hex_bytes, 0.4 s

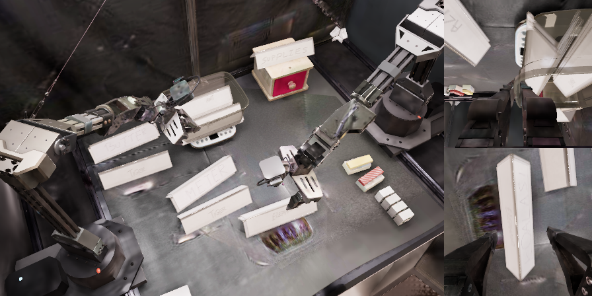R 153 835 428, -32 94 -15, -34 3 94, 63. L -73 809 627, 66 70 28, -40 1 92, 3. Camera 928, 0 82 57, 100 0 0

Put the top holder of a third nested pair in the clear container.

7DA7CD8607F87FC7F1000800800800800800800FFF
